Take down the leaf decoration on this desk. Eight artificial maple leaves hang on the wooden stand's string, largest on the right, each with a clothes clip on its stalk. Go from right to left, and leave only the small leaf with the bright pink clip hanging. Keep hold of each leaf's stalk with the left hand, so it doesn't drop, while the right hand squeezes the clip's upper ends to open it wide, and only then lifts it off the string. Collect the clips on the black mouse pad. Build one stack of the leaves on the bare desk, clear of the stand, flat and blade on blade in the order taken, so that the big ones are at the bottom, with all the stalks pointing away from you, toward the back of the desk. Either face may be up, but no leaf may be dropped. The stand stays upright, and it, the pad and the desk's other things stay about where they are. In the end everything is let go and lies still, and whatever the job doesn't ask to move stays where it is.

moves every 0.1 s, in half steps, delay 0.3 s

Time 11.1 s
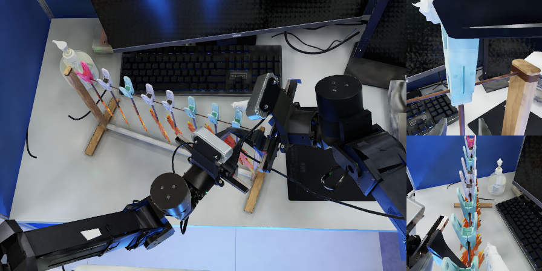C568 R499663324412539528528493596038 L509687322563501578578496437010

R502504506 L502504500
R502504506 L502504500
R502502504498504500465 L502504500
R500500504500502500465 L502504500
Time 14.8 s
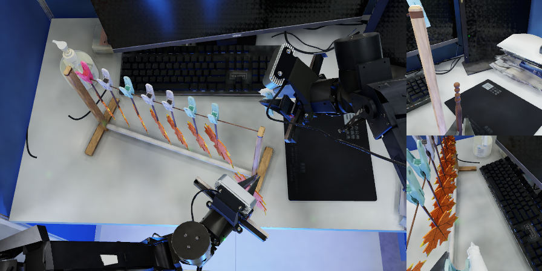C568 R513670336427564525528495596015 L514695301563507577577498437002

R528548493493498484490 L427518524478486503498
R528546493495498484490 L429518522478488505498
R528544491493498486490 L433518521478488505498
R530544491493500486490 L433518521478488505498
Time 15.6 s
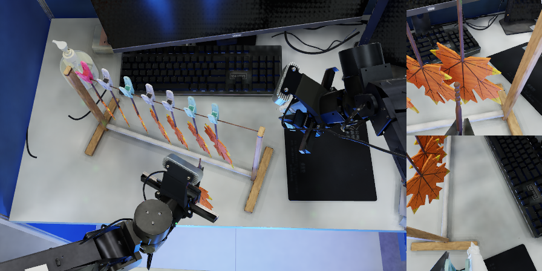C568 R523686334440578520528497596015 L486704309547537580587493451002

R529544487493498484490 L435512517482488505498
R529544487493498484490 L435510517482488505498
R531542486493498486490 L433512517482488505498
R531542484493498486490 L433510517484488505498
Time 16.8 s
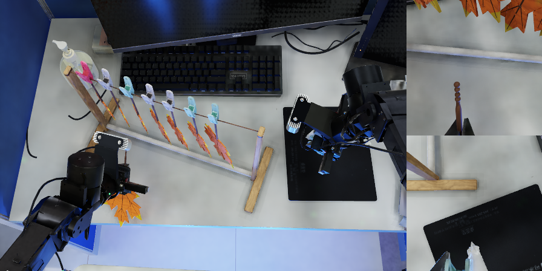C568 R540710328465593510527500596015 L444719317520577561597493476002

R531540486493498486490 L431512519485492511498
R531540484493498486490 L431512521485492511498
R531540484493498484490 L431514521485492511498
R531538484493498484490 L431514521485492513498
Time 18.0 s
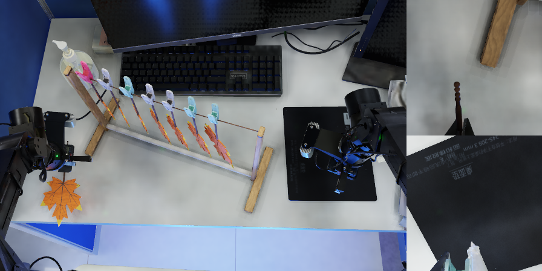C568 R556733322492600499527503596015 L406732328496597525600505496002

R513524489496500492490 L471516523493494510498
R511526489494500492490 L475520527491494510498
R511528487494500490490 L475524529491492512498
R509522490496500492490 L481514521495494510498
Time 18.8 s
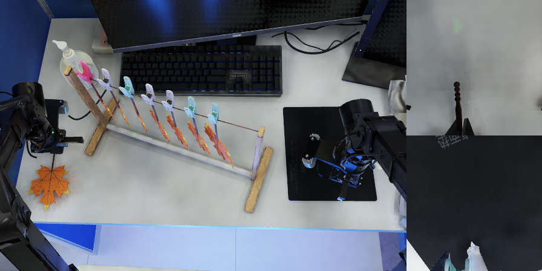C568 R561743320503600496527503596015 L396742337486599508599514501002

R504512492 L491508514502498506498
R504514492 L491508514502498506498
R503514490 L491510512502498508498
R503510490 L493504512504498508498
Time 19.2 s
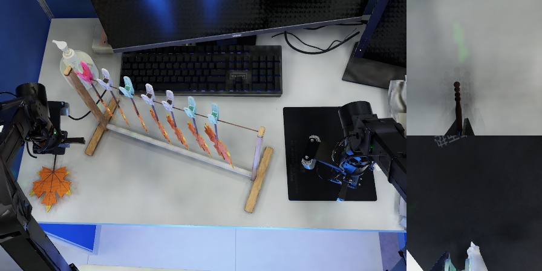C568 R561745320503600496527503596015 L396745338486599505599514501002

R503506490496498500527 L493498510504498506514
R504504492496498500527 L492496508504498504514
R503504490496500500519 L492496508504498504510
R501504490 L492496508504498504500
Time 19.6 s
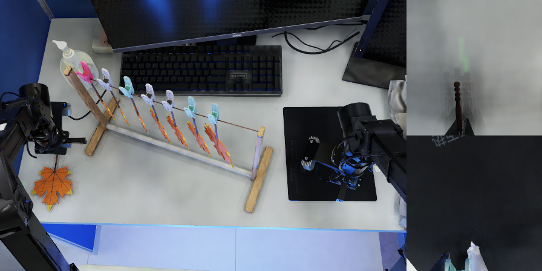C568 R561746320503600496527503596022 L396747338485599505599515501006

R501504490 L492496508504498504500
R502504492 L494496506
R502502494 L496496504
R500500496 L498496502
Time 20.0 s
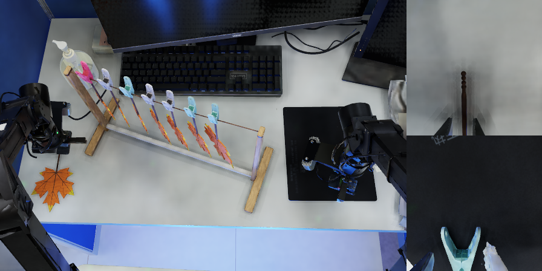C568 R562746320503600496527503596041 L395747339485599506599515502016

hold
hold
hold
hold
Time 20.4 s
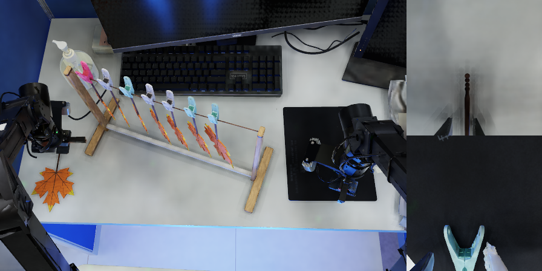C568 R562746319503600495527504596041 L395747339484598506599516502016

R492476502500500504509 L508472492504502500508
R484450505502500506509 L513448483510504496508
R472436509507500514505 L526442469516510491505
R464436510509500520500 L538454458519514487500
R458440510507500524500 L546462460523516485500
R457440512509500524500 L550464467527516485500
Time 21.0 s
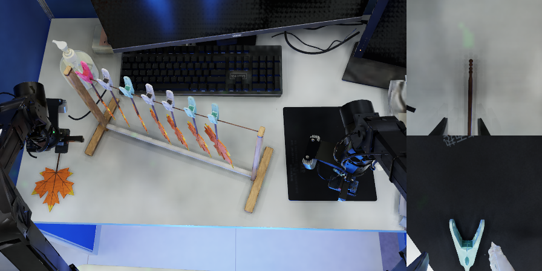C568 R560739320499600496527504596049 L397739336485598513599515502023

R455440514509502524500 L559468473527516485500
R455440514509502522500 L563470477525518485500
R453440516509502524500 L569472482525518485500
R453440516509502524500 L571472486527518485500
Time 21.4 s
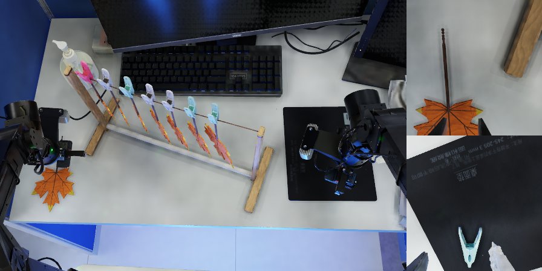C568 R552728322485599501526503597049 L405731328494595530600507496024

R453440516509502524500 L574472490527516483500
R453438516509500524500 L572470492527516483500
R453438518509500526500 L574470494527516483500
R455438518509502526500 L574470496525514483500
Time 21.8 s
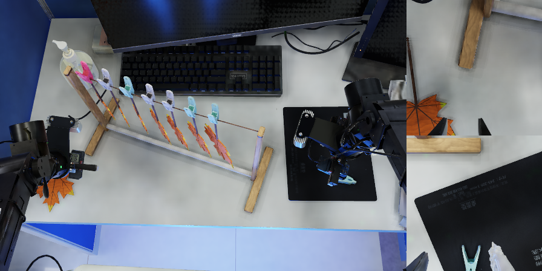C568 R544717325472596506526501597049 L418725323506589546599500486024

R455438520509502524500 L574470498525514483500
R455436520509502524500 L574470498527514485500
R455436520509500526500 L574468500527516485500
R457436520507500526500 L572466500527514485500
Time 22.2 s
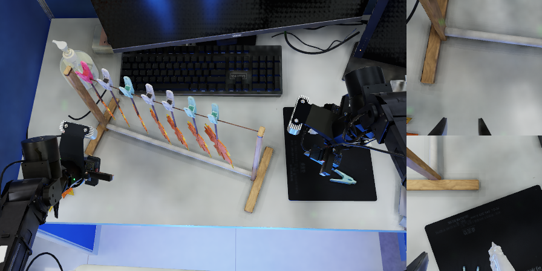C568 R536705329459590512526500597049 L431719321519579559597495476024

R459438522507500526500 L570464500527514483500
R459438522507500526500 L568464501527512485500
R459436522509500526500 L568464503527512485500
R459434522509500526500 L568462503527512485500
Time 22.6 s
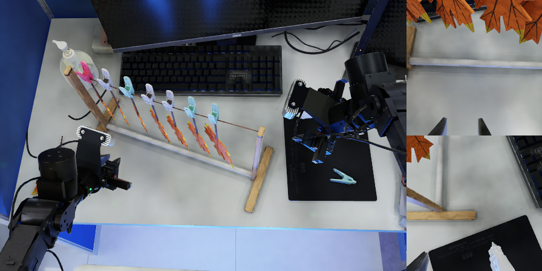C568 R529693333446583516526498596049 L444713320532565569593491465024

R457432520509502526500 L566460503527512485500
R457432518511502525500 L566458501529512485500
R452432510511500525500 L566458501529512487500
R450432505511500525500 L568456501529512485500
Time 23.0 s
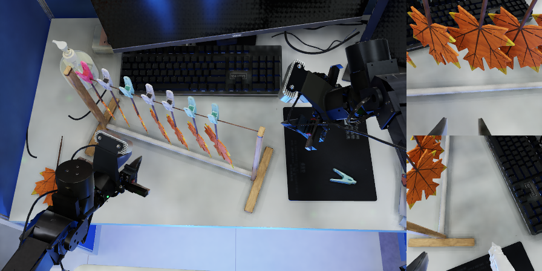C568 R523681336435574520527497596049 L457707319544550575589489455024

R446434493511500527500 L566454501529512485500
R443436485513500527500 L566454499529512485500
R445448477513500525500 L564454497529512485500
R451458474511500523500 L558456497527512487500
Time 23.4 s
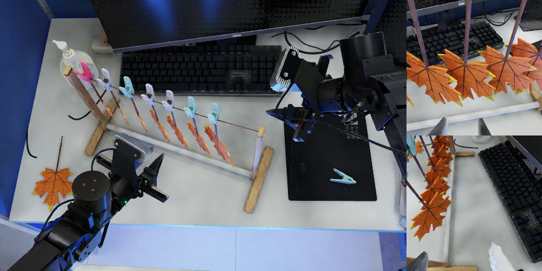C568 R515671337426563524528496596049 L470701317554533577583490446024

R463466482509500520500 L542464498521508489500
R469472484509500518500 L534470498518506491500
R473476483509500516500 L532476498516506493500
R475476483509500514500 L528478499516506495500
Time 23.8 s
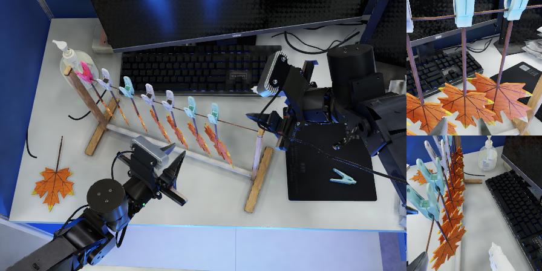C568 R506665332419552527528495596049 L481694316562516577578492438024

R479478487509502512500 L524480499514506495500
R484480491506502510500 L520482499512504495500
R486482495506502508500 L518484497510504496500
R488482497506502508500 L516484497510504496500
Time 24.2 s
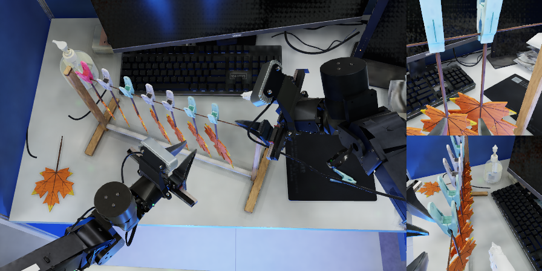C568 R502663327415546527528495596049 L486691316565509576576494435024

R488482495506502508500 L516484497510504496500
R488482495508504508500 L516484499510504496500
R492484496506504508500 L512488499508502498500
R496484502506502506500 L508490500
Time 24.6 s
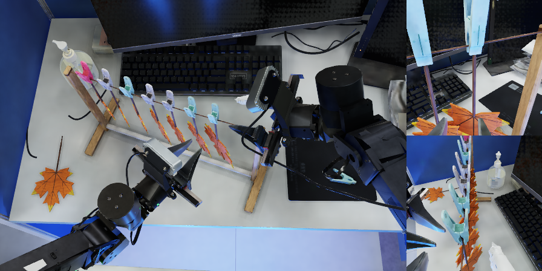C568 R500663325414543527528495596049 L488690316566504575575495434024

R498484506506502504500 L504492500
R498486504506502504500 L504492500
R498486504506502504500 L504492500
R498486504 L504492500
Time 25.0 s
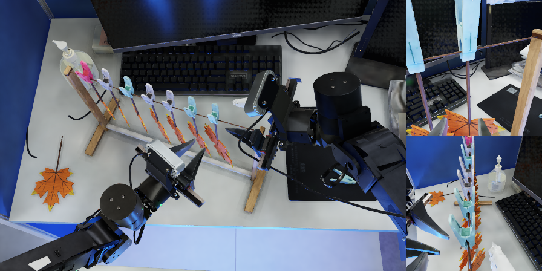C568 R499662325413541528529495596049 L489689316567502574574496433024

R498488502 L502496500
R500492502
R500494502
R500496502
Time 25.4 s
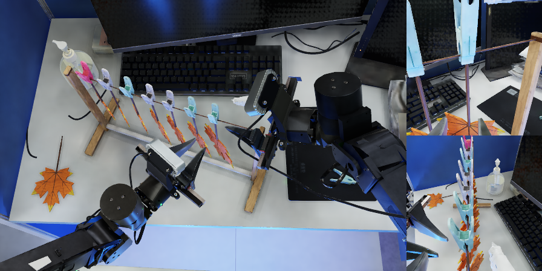C568 R499661325413540530529493595049 L489688316567501574574496433024

hold
hold
hold
hold
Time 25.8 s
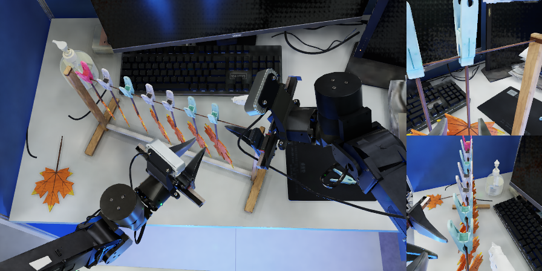C568 R499661325413539530530493595049 L489688316567501574574496433024

hold
R482506507500500500492 L519500517
R463514514500500500492 L536500536
R453520518498500498495 L540498542
R455522518 L536494540
R475512511 L519496525
R484508507 L511496515
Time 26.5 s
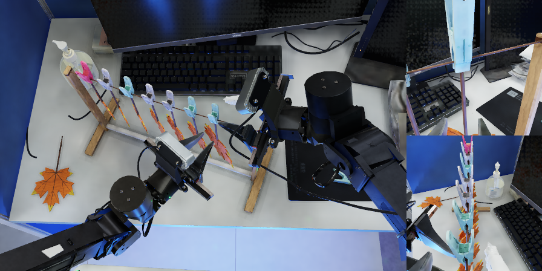C568 R493662327413540530529493595042 L495689321568502574574496432024

R486506507 L511496513
R488506505500500500492 L507496512500500500476
R494504502500500500492 L500498506500500500476
R496502500 L498500502500500500490
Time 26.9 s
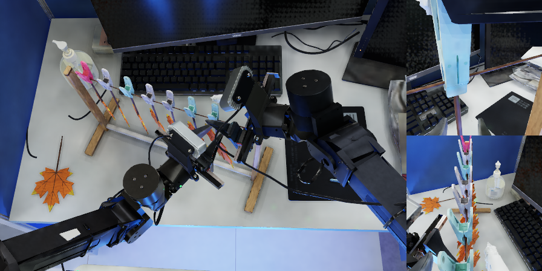C568 R489664329413540530530493595042 L499689325568501574574496432024

R498504500
R498504500
R498504500
R498504500498498500465
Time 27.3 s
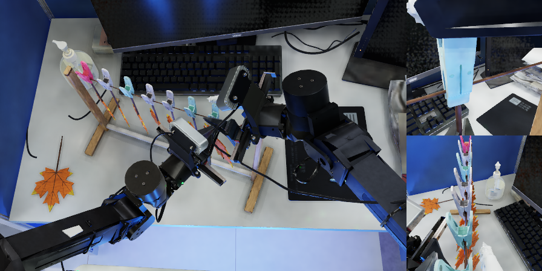C568 R489664329413539530530492595034 L499689325567501574574496433002

R498504500498498500465
R500500500500500500481
R500498498500500500485
R500498498500500500485
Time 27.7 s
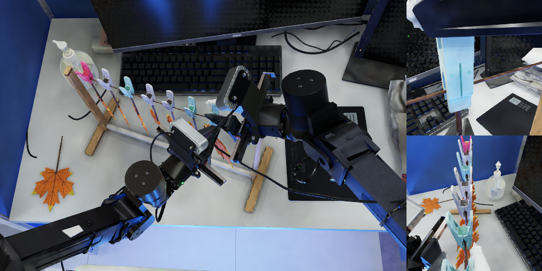C568 R489665329413540530530493595017 L499689325568501574574496432002

R500498498500500500485
R500486498
R500476498
R500474500
R500484500
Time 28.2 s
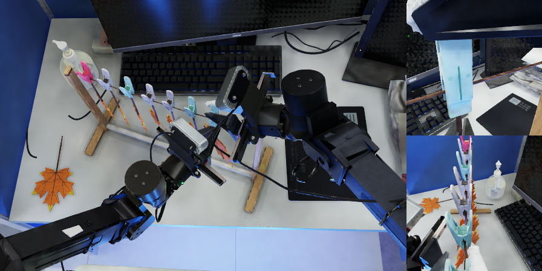C568 R489664329413540530530493595016 L499689325568501574574496432002

R500492500
R500494500
R500492500
R500492500
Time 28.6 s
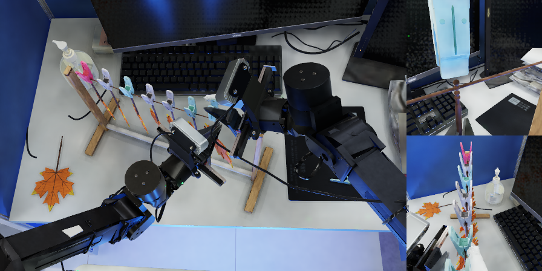C568 R489658329413539530530492595016 L499689325568501573573496432002

R500494500
hold
R500506500
R500508500
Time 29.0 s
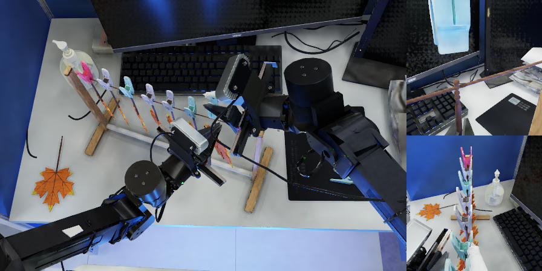C568 R489656329413539530530492595016 L499689325568501573573496432002

R500506500
R500506500
R500506500
R500506500
R500504502
hold
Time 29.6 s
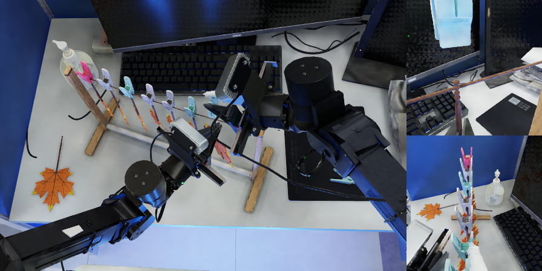C568 R489656329413539530530493595016 L499689325568501573573496432002

hold
hold
hold
R516496509498500494490 L502516502
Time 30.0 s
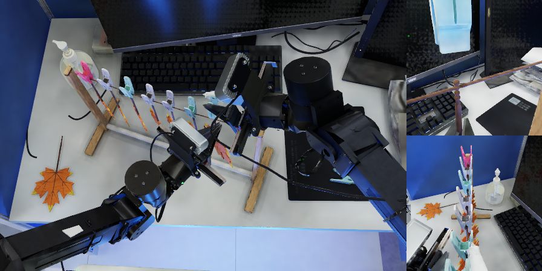C568 R489656329413540530530493595016 L499689325568501573573496432002

R531494520495500488490 L502534504
R543498522495498486490 L513532483
R543508516495496486490 L524530463494500506498
R543518510493496486490 L533514446
R540524508493496484490 L537498440
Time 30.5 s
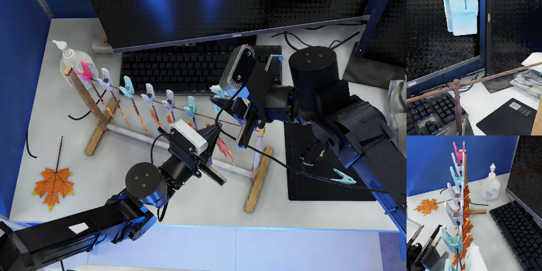C568 R494656333416545531531493595016 L500691325567499574574496433002

R538528506495496484490 L527496443
R536532502495494486490 L517494445
R534534500495496486490 L494494456
R534534498495496486490 L476496463500498498498
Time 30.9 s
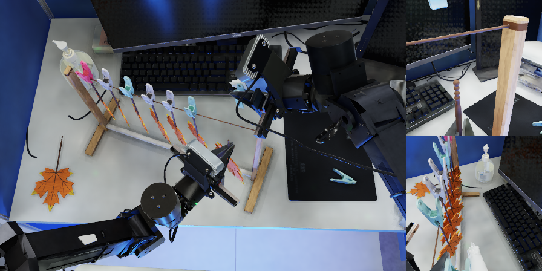C568 R501660336421555528531495595016 L507694314568502574574497432002

R534536498495496486490 L457502484492494502498
R534538500495496486490 L450512501484492507498
R532540498495498484490 L443526517479490511498
R532542496495498484490 L441536523477490513498
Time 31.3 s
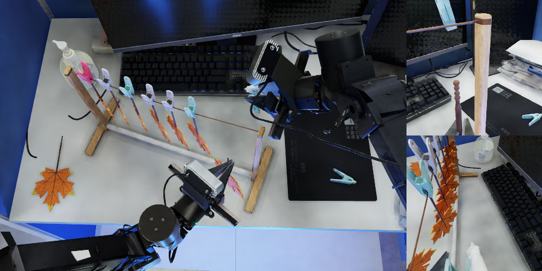C568 R508668337426563525529496596016 L503693307566503575575496434002

R532544496493498484490 L441536521475490513498
R534546498493498484490 L443536521475492511498
R534546496493498484490 L443534519475492511498
R532546494495498484490 L443530517475492511498
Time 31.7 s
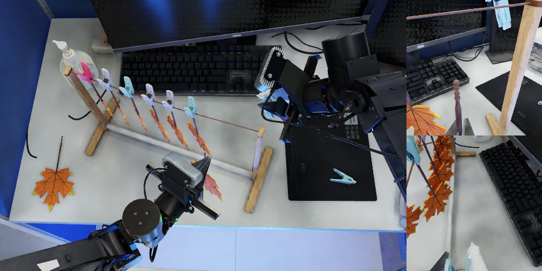C568 R513675337432570522528496596016 L490697312558517580582494442002

R532544494495498484490 L443528515475492511498
R532544494493498484490 L441530513474492509498
R532544494493498486490 L440530509474492509498
R534546492493498484490 L440528505474490509498
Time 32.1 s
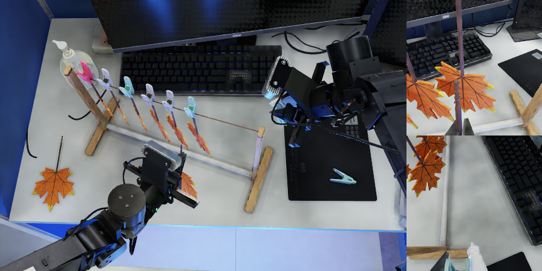C568 R519684337440578520528497596016 L478703317548534581587492451002

R534544492493498484490 L440526503476490509498
R534542492493498484490 L438526503476492509498
R534544492493498486490 L438526501477492511498
R534544492493498486490 L440524499477492511498
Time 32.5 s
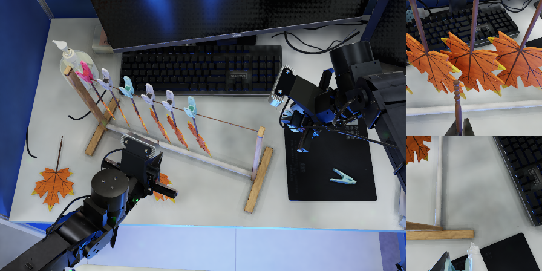C568 R525693336448584517527498596016 L465708319538549578592491461002

R534542494493498484490 L438524497477492511498
R534540494493498484490 L438524499474492509498
R536542492493498484490 L438526497474494509498
R536542490493498484490 L440526497476494509498
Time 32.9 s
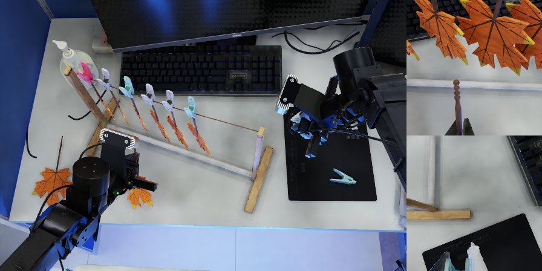C568 R531701335456589513527499596016 L451713321527563573595493471002

R536542492493498484490 L440524497476492509498
R536540494493498486490 L440524499476492509498
R536540494493498486490 L438524501476492509498
R536540494493498486490 L438524501476494509498
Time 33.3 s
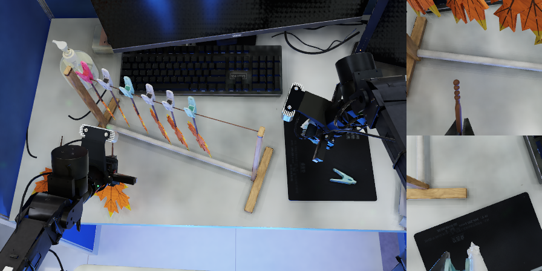C568 R537710334465593510527500596016 L438717321516575564598496480002

R536540494493498484490 L440522503476492509498
R536540496493498484490 L440522505476492509498
R536540494493498484490 L438522509476492509498
R536540494493500486490 L436524511477490511498
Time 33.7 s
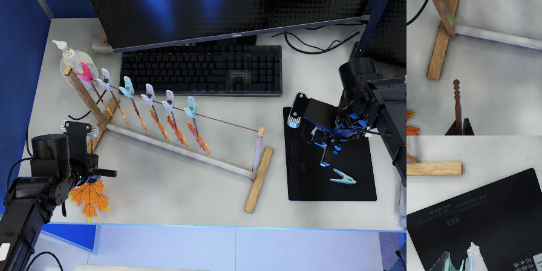C568 R543717334473596506527501596016 L426722323506584554599500488002

R536540494493500486490 L439524515477490511498
R536542494493498484490 L439524517477490511498
R534542494493498484490 L441524523477490511498
R534542494493498484490 L443526525476490509498
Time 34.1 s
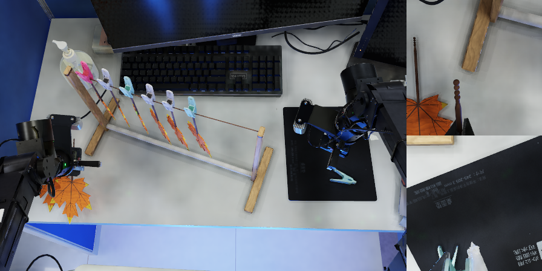C568 R551726333484599502527503596016 L412727326495592539600507496002

R532542494493498486490 L447528529476488509498
R530544492493498486490 L451530528476488509498
R520528493496498490490 L473520515484492507498
R516524495496498492490 L482524509486492505498
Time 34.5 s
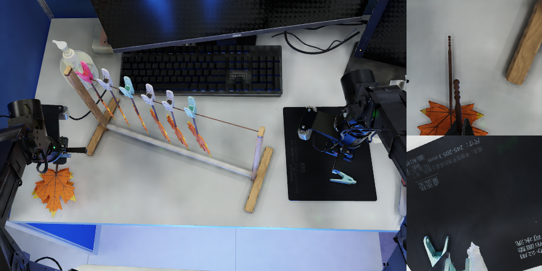C568 R557735333493600498527503596016 L400732333486596525599514503002

R514526495496498492490 L485526513486492505498
R514530493496498490490 L487530513484492505498
R512520493496498494490 L490520506488494503498
R508516496 L496518502492496500498
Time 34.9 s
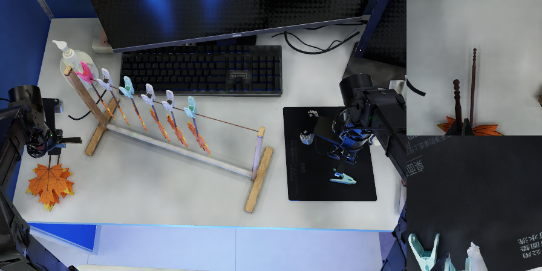C568 R560740332499600496527504596016 L395738338480597515598519506002

R504516494 L500516498494498500498
R504514494496500498490 L500516498
R504512494 L500514500496498500498
R504512494 L502516500
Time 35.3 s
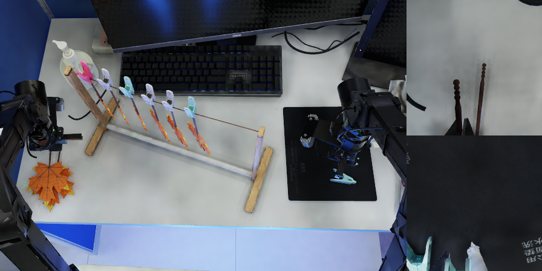C568 R561744332502600496527504596016 L393742339478597509597522507002

R504512494 L502514500496498500498
R504512494 L502514502496498502498
R504508494 L502508500
R504506494498500498527 L502502500498498500514
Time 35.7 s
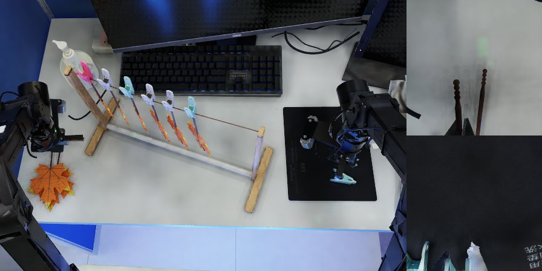C568 R562746332503600495527504596016 L393745339477597507597523508002

R504504492498500498527 L502498498500498498514
R502504492498500500519 L502500496500498498510
R502502494 L502500496
R502500494 L504500496
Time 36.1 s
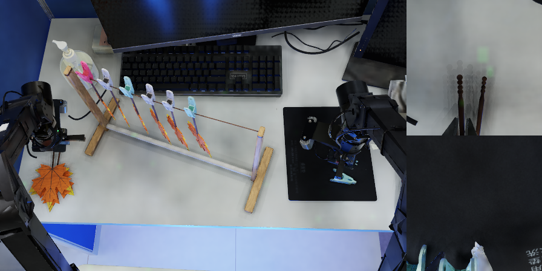C568 R562747332503600495527504596038 L393746340476597507597524508014

R500500494 L504500496
R500500496 L502498496
hold
hold
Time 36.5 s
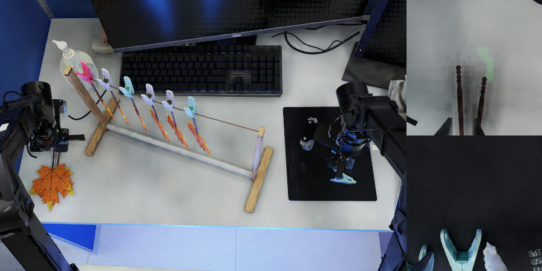C568 R562747332503600495527504596041 L393746340476597506597524509015

hold
hold
hold
R490474501500498504509 L510478494504504498508
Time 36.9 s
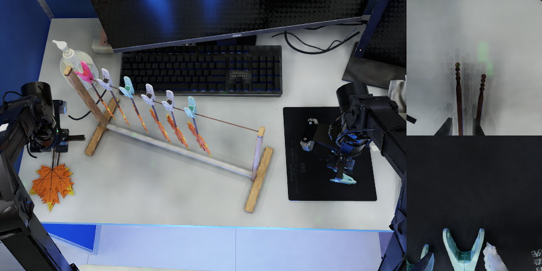C568 R562747331503600494527505596041 L393746339476597506597523509015

R480448503502498508509 L517454485508506496508
R468434506507500514500 L527446479516510491505
R460438504507500518500 L535452470521514489500
R454444504505500522500 L541460470525518487500
R452444506507500522500 L543462478527518487500
R450444507507500522500 L549464484529518487500
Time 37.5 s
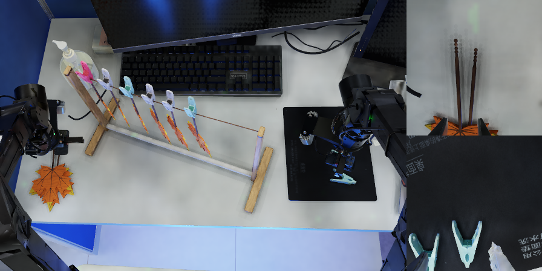C568 R557736332496600498526503596049 L398737334482597516598518506024

R448444507507500524500 L553466485529518489500
R448446507507502524500 L560466491529518487500
R448444507507502524500 L560466497527518487500
R448444509507502524500 L562466501527518487500
